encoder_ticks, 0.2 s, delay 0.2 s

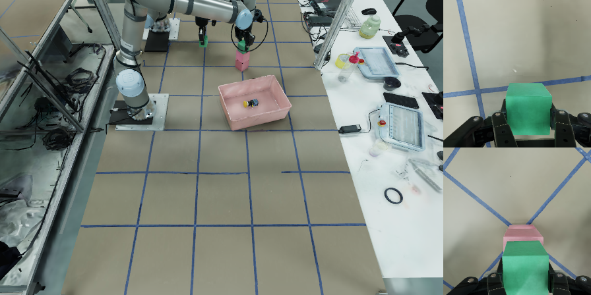R joints 112 -65 87 -113 -91 -18, 547 -8 148, 0 0 -100, 65 -76 0, 49. L joints -105 -85 -137 -47 90 -11, 307 151 72, 0 0 -100, -8 -100 0, 49. Camera 419 -1153 984, 0 50 -87, 100 0 0
3326,1306,3038,767,1016,1839,49,849,1076,489,1510,3071,1928,49

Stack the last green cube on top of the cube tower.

3311,1267,3024,810,1021,1834,87,840,1114,555,1408,3074,1951,8
